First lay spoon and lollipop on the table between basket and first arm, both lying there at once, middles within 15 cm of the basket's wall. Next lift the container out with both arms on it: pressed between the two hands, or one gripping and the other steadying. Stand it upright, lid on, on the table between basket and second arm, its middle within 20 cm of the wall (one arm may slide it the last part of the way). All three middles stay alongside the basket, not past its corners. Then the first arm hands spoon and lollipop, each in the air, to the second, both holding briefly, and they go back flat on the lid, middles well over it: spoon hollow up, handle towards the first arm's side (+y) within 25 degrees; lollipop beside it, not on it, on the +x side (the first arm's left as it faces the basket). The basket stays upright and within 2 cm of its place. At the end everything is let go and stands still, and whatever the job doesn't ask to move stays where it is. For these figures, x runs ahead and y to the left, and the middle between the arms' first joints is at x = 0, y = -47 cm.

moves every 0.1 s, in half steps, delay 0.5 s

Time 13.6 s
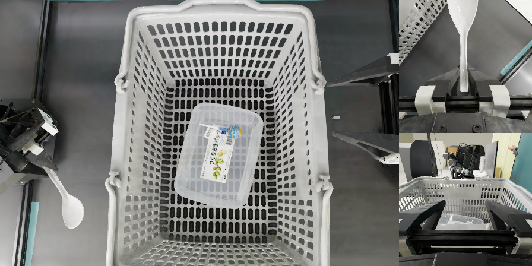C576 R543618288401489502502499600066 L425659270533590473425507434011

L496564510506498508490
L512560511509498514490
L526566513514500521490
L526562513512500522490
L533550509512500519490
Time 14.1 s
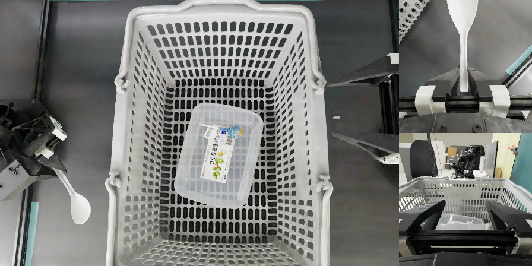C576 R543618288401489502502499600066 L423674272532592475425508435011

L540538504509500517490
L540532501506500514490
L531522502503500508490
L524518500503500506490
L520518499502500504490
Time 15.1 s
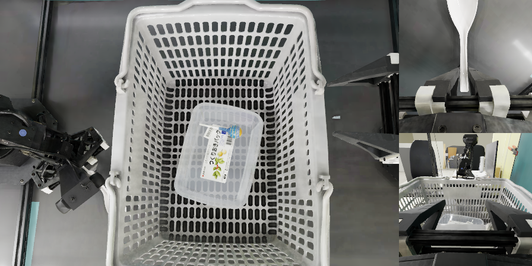C576 R543618288401489502502499600066 L430693275510599487422500437011

L508512500
L504510501
L501506501
L501504501
L500506500
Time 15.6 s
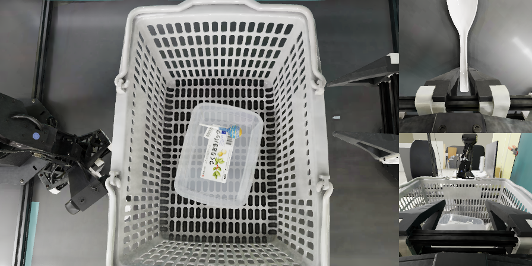C576 R543618288401489502502499600066 L431696275509599488422499438011

L501506501
L501504501
L501504501
L499506501
L501504501
L499504501
L499506501
L501504501
L501504501
L500504500500498503526
L500504500500498503526
L500500500500500500521
L500500500
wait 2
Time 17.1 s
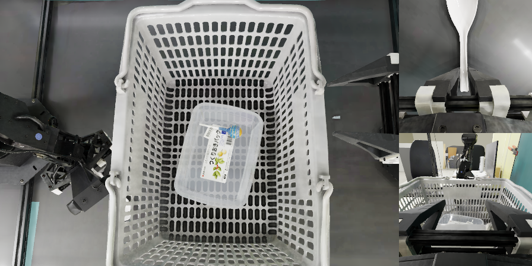C576 R543618288401489502502499600066 L432697275510599487422499437014

hold
L499480501
L499462501
L494442503499498486500
L493430505496494472500
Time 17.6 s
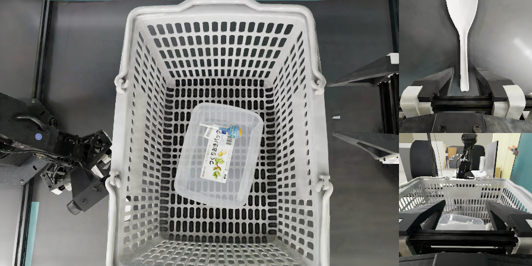C576 R543618288401489502502499600066 L432697275510599487422500438035

L489434506494490462500
L480448506493490461500
L489450506490488461500
L496448504489486462500
L514422505487482469505
L523400505486482476505
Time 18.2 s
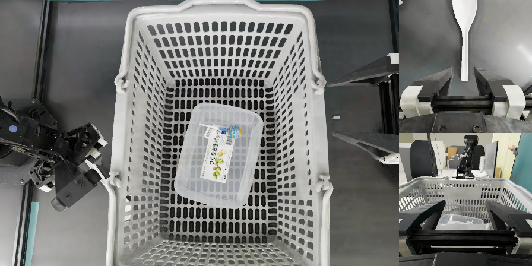C576 R543618288401489502502499600066 L431685276523596486425509434035

L536378508488482486500
L543368510490480493500
L546364512490480502500
L546366512492482506500
L550370514493482510500
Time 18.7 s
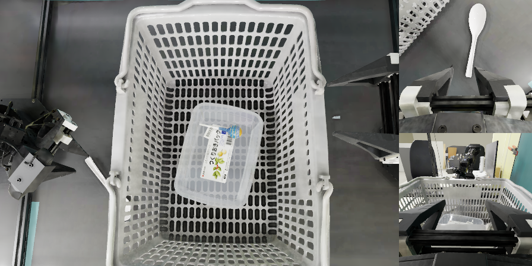C576 R543618288401489502502499600066 L431671277549586483437521425040

L553370513493486510500
L566376514493486507500
L574382517492486506500
L581410515492488500505
L584436512493488496505
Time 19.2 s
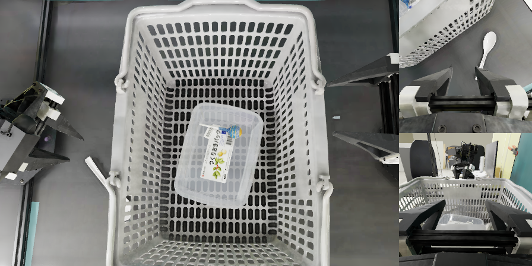C576 R543618288401489502502499600066 L439644280550585485448516416040

L584452512494490492500
L558466508495494493500
L561480507495492493500
L572490507494492492500
L588494508495490490500
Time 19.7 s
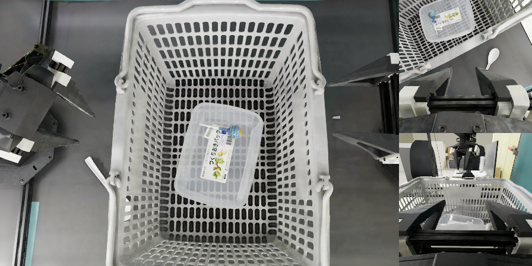C576 R543618288401489502502499600066 L454624284548587485456509411044

L564492507497492492500
L563500506497492494500
L571508508497492494500
L583518511495490493500
L560506509497494494500
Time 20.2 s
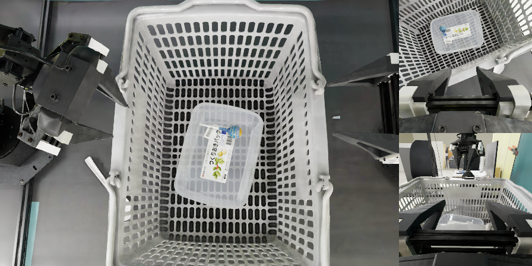C576 R543618288401489502502499600066 L468623285551585486461508408044

L557510509497494494500
L563518509497492497500
L574528511497492497500
L556514508497494497500
L553516511498494496500
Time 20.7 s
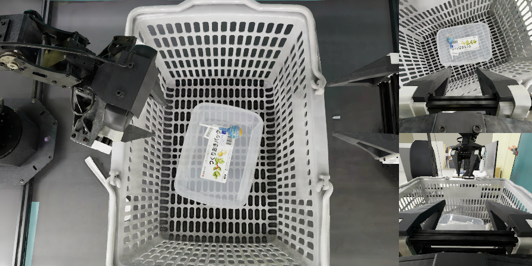C576 R543618288401489502502499600066 L481628287552584487466506406044

L557526512497494497500
L566536511497492500500
L547520511499494499500
L547520511498494496505
L551528512497494497505
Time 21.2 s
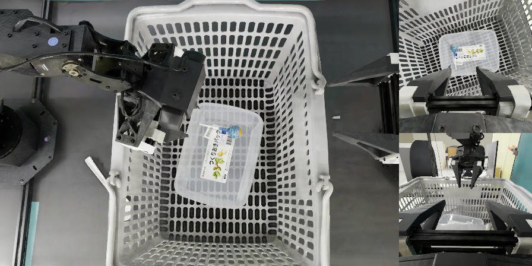C576 R543618288401489502502499600066 L492636288551585487469505405044

L556536513499494499500
L544520511
L534514507498496496500
L527512506498496496500
L526512507498496496500
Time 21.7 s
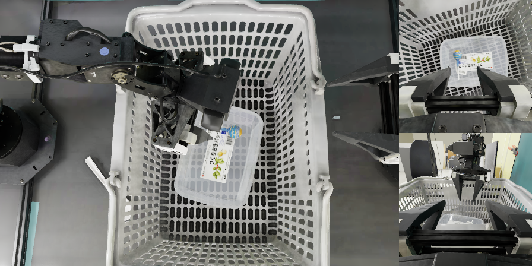C576 R543618288401489502502499600066 L502647290548587488472502404049

L521508506
L520500505500496494500
L519496503
L517494502
L516494504
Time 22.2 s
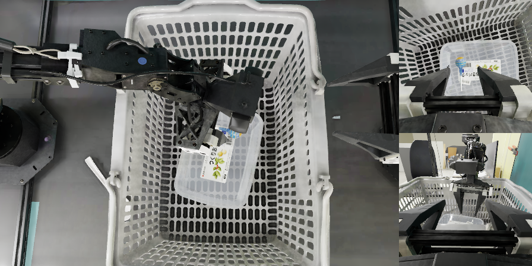C576 R543618288401489502502499600066 L508657291546588488474501403049

L516492504
L514496502
L513490504
L509484502
L509482502
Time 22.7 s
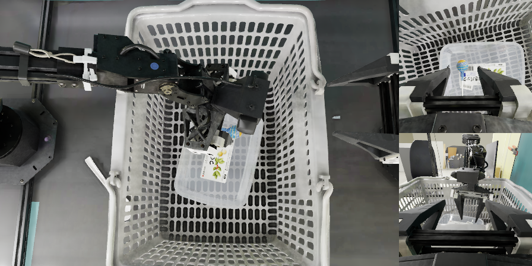C576 R543618288401489502502499600066 L510661292546588489475501403049

L509480502
L509480505
L507480501
L509480502
L509478502
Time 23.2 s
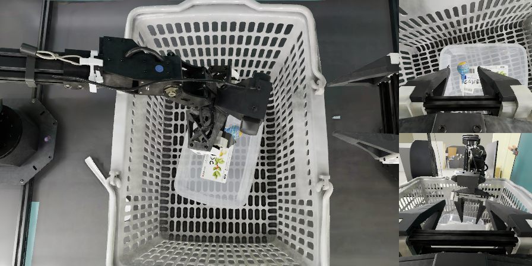C576 R543618288401489502502499600066 L511663292546588489476501403049

L507480501
L507480501
L506482503
L509478502
L509478502
L509478502
L509478502
L507480501
L507480501
L506482503
L504480501
L504484501
L504482501
L504482501
L506482503
L504482501
L504482504
L506486503
L506494503498502496500
L504498501
L503504500
L501512501
L500512500500502500500
L499514501
L496518502500504500500
L496518502
L496518502
L496520502
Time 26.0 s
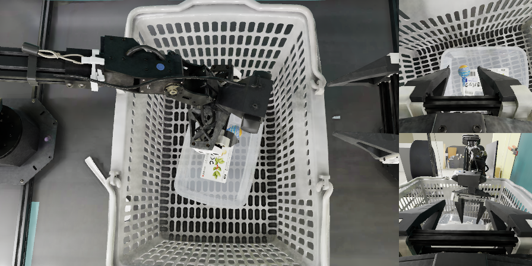C576 R543618288401489502502499600066 L512663292548587488475500403049

L497516500
L497516500500502500500
L496518502
L496516502
L496518502499502501500
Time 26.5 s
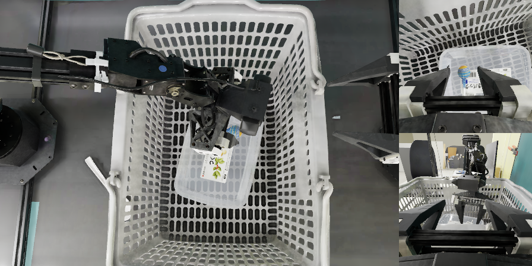C576 R543618288401489502502499600066 L512666292548587487473501404049

L496518499
L496516502
L496510502
L496512502
L496512502
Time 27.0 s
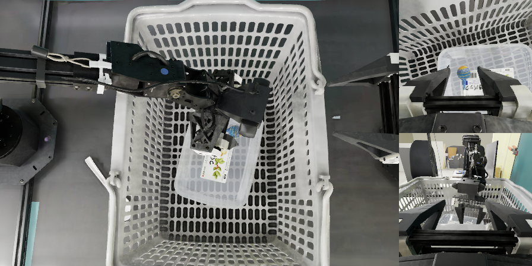C576 R543618288401489502502499600066 L512669292548587486471501404049

L496512502
L496512502
L496510502
L494512500
L494512500
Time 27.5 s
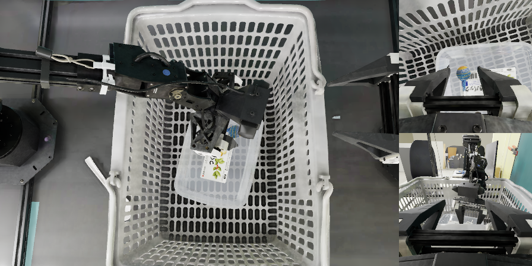C576 R543618288401489502502499600066 L512671292548587486471500404049

L494510500
L494512500
L496510502
L494512500
L494512500
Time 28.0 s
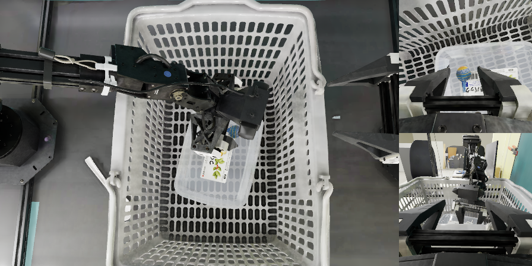C576 R543618288401489502502499600066 L512673292548587486471500404049

L496510502
L497512500
L494514500
L493514502
L493518502
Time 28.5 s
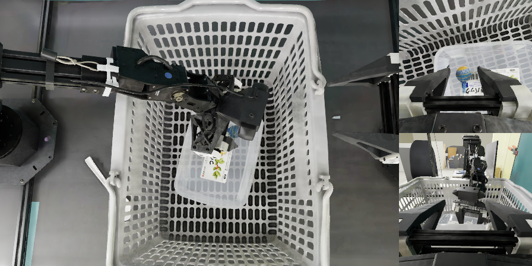C576 R543618288401489502502499600066 L512674292548587486471500404049

L500500500500500500500
L500500500
hold
hold
L501496501
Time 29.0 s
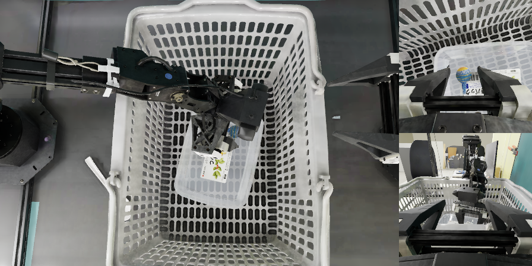C576 R543618288401489502502499600066 L513674292549586486471501404049

L503492500499500499500
L503494503499500499460
L501496501499500499460
L501494501501500499464
L503496500501500499477
L503496500501500499477
L503496500500500500477
L503494497
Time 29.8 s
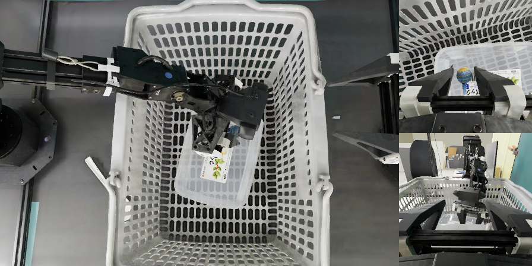C576 R543618288401489502502499600066 L513674292549586485471500404024

L501496499
L503494497
L503496497
L501494499
L501494499
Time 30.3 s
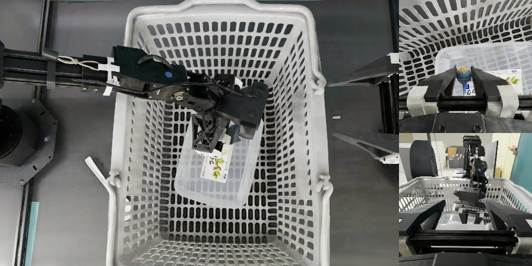C576 R543618288401489502502499600066 L513674292549586485471500404024

L501496499
L504494498
L504496498
L501494499
L501496499
L501496499
hold
L501496499
hold
L501496499
L501496499
L501496499
L501496499
L503494500
hold
L501496499
L501496499
hold
L500458503500498497490
L499416504498494496490
L495376512497490492490
L491352516498486487490
L477350525498484487490
L467352530498482487490
L453358533498478490490
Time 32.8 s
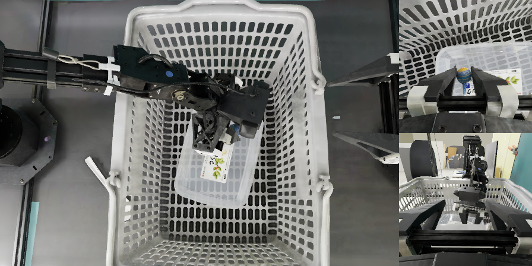C576 R543618288401489502502499600066 L512671293548587486473499404024

L445364533501478490490
L431376531501478490490
L418384533500478492490
L416412532501480496490
L419436529501480499490
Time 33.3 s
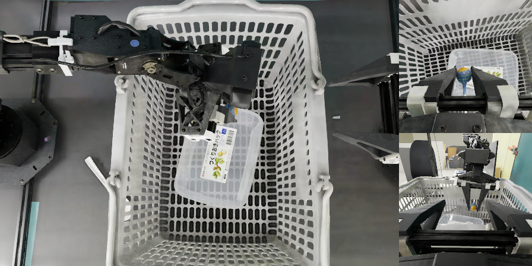C576 R543618288401489502502499600066 L508643297554584491485498401024

L423456524503482500490
L447478516501488501490
L444488519501488501490
L432496521502486504490
L417494525502482504490
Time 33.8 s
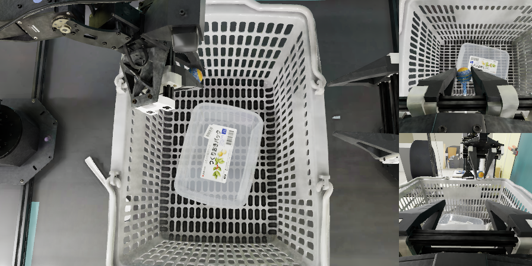C576 R543618288401489502502499600066 L492620303559581500502499400024

L441500519502488504490
L443512518503488503490
L433526520502484504490
L420530522502482504490
L444526519502486504490
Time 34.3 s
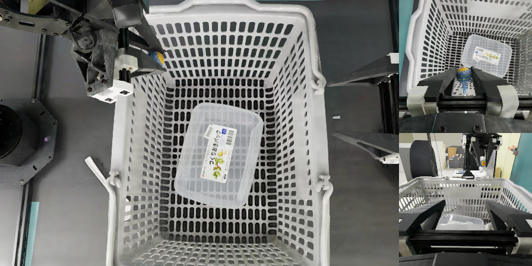C576 R543618288401489502502499600066 L478615306559581507512499401024

L450540519502488504490
L446552521502484504490
L436562522503482503490
L457548517503488503490
L464554516501488501490
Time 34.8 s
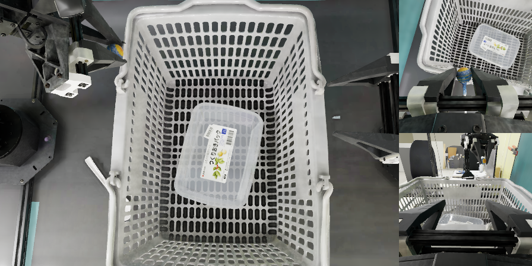C576 R543618288401489502502499600066 L464616309558580514523500403024

L465572517500486500490
L457582520500484497490
L471562517501488499490
L475566515500488500490
L476580514500488500490
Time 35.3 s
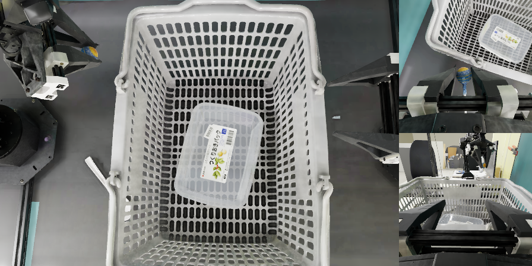C576 R543618288401489502502499600066 L454623312557580520532501405024

L472594515500486497490
L479570514500490500490
L484570512500492500490
L482584511499490499490
L479598514499488499490
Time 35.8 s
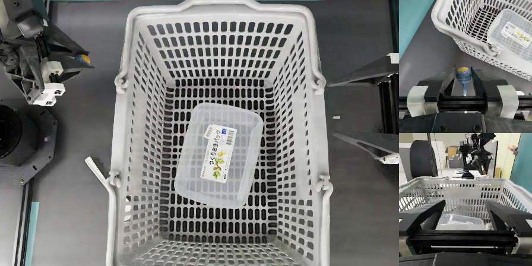C576 R543618288401489502502499600066 L446636315559577526542498409024

L486574509499492501490
L486574509499492504490
L485584508496490504490
L483598506496488504490
L486576506497492506490
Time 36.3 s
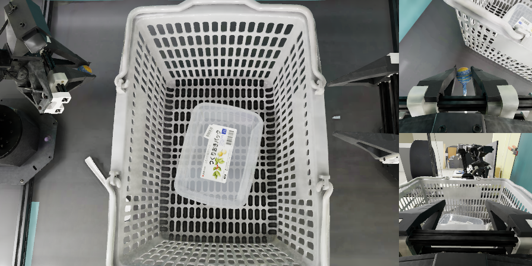C576 R543618288401489502502499600066 L442650317561574530549495413024

L492578503496492513490
L494588503494490516490
L494592500494492519490
L503592500495494523490
L510592501494494527490
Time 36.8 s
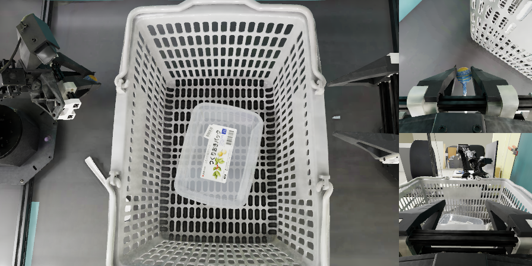C576 R543618288401489502502499600066 L440664318560573533556491418024

L507574498497498524490
L513558501499500521490
L520550502501498517490
L521548501501498517490
L513536498501502514490
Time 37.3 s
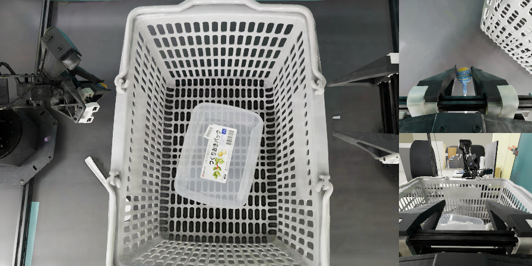C576 R543618288401489502502499600066 L441679320549580534566492425024

L508532500502504510490
L504530498502502507490
L503530497502502507490
L503526497502504510490
L501520499502504507490
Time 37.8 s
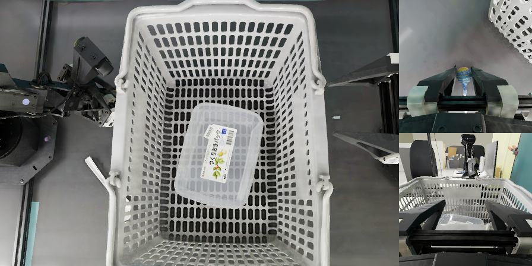C576 R543618288401489502502499600066 L445689320539586535569498428024

L496522499500502506490
L494522497
L494526497502504504490
L491522498502504507490
L487518496502504507490
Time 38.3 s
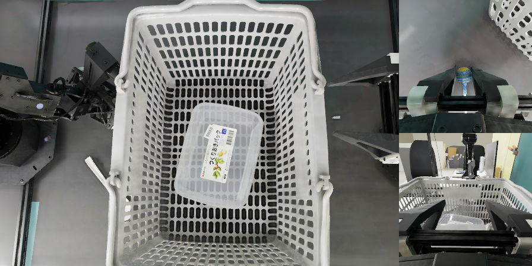C576 R543618288401489502502499600066 L446693320536586535569500428024

L487514496502504507490
L487514496502504507490
L486514498499502507490
L486514498500502506490
L486514498500502506490
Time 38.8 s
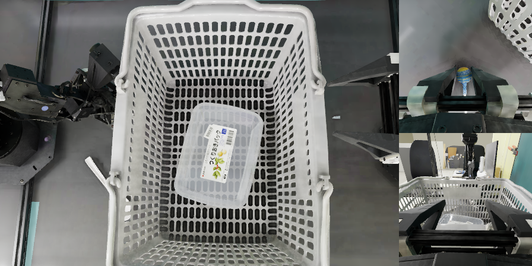C576 R543618288401489502502499600066 L448694320537586535570499428024

L486514498502502507490
L484514499502502507490
L483514498500502508490
L484512499502502507490
L486512498500502506490
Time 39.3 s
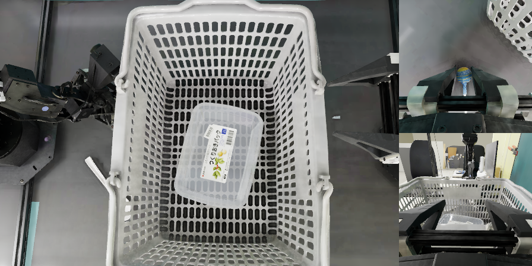C576 R543618288401489502502499600066 L448694320538586535569499428024

L486512498500502506490
L484514499502502507490
L484512499500500506490
L484512499500500506490
L484514499499500507490
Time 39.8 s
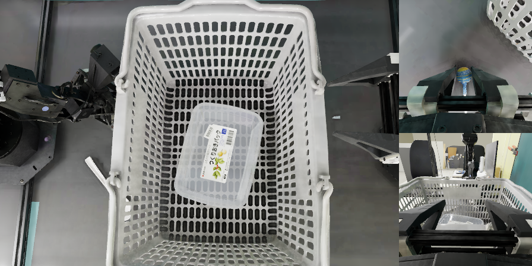C576 R543618288401489502502499600066 L448694320538586535569500427024

L484514499502500507490
L484512499502502507490
L484512499502502507490
L486512498500502506490
L486512498500502506490
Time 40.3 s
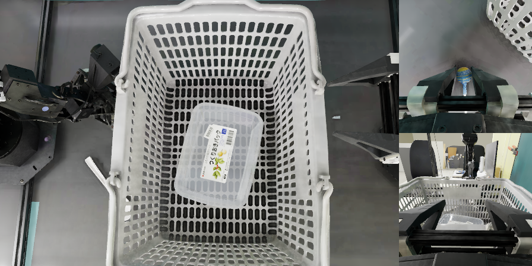C576 R543618288401489502502499600066 L448695320537586535569499428024

L484512499502502507490
L484512499502502507490
L484512499502502507490
L486512498500502506490
L486512498500502506527
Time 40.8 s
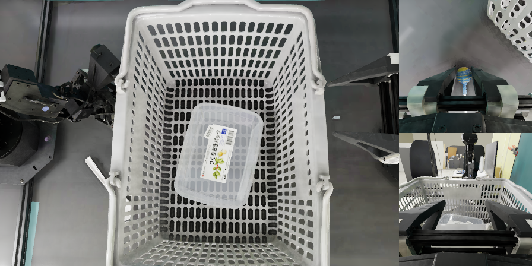C576 R543618288401489502502499600066 L448695320537586535569499428024

L484512499500502506527
L486512501502502507522
L484512499502502507500
L484512499502502507500
L484512499502502507500
L484512499502502507500
L486494498500502506500
L486476498500502506500
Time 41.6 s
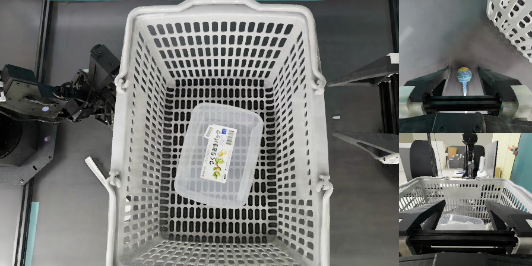C576 R543618288401489502502499600066 L448695320537586535569499428050

L474452495500502497500
L466438490497504489500
L468462490495502493500
L457470488495504490500
L450466481498512485500
R477504492499496483500 L450452478502516477500
R454506485500494467500 L457448476502516477500
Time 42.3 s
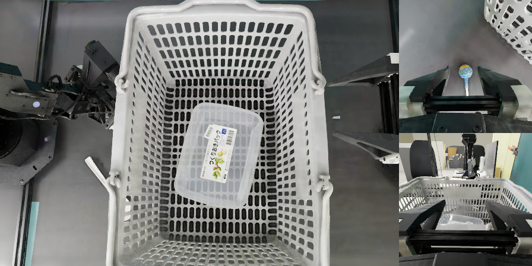C576 R543618288401489502502499600066 L446686319542584534566498425050

R447504484501494463500 L474444476499516486500
R451504482500494467500 L489440476500516494500
R458502483500494470500 L499440477499516499500
R463502485500494473500 L510430480500516503500
R464502483500494473500 L515430478499516507500
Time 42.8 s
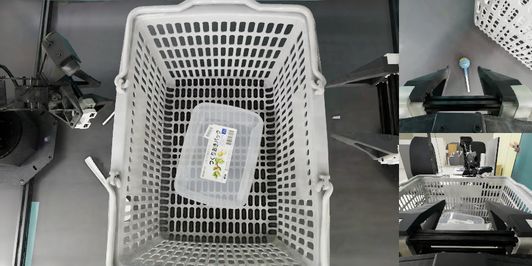C576 R540619288400498501501499600066 L439672315559575529556488418050

R465502482500494473500 L518426478499518510500
R477498487499496483500 L513452482499514510500
R478496485499496483500 L515456484499514513505
R474500484501498479500 L519448479498516517505
R469500480502498474500 L525434476498518517500
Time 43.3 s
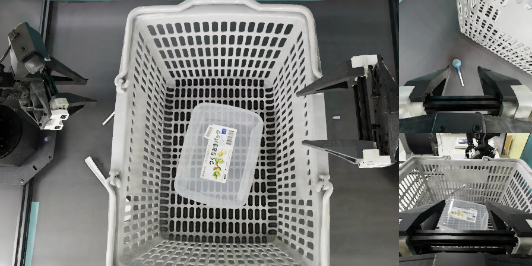C576 R530622285403523499498498600066 L439657311564573522546486413050

R478498485502498483500 L519456482499514513500
R478498485504498484500 L525460482499514516500
R474502484503500481500 L530450482499516518500
R469504480506500476500 L536438479499520521500
R480498484504500484500 L526458483498514514500
